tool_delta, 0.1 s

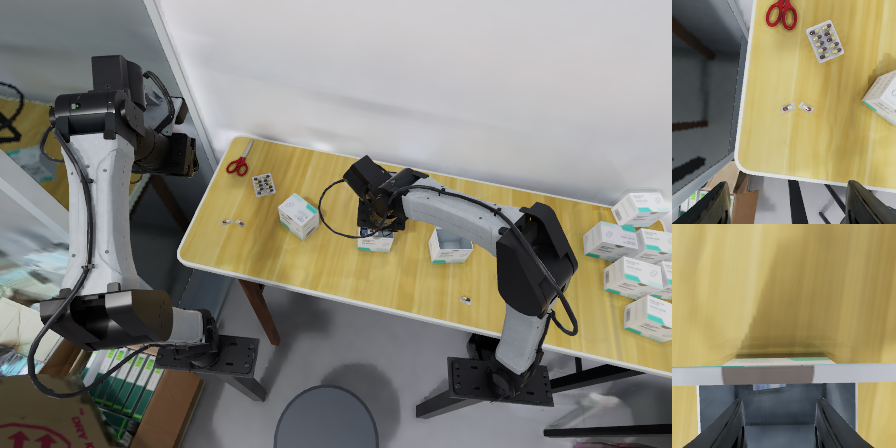R 116 774 466, 3 93 38, 100 0 -8, 36. L -276 560 453, 5 90 44, 100 -2 -8, 56. Camera 862, 2 86 51, 100 -2 0

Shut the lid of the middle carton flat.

R505501465501496500503 L500500500500500500501
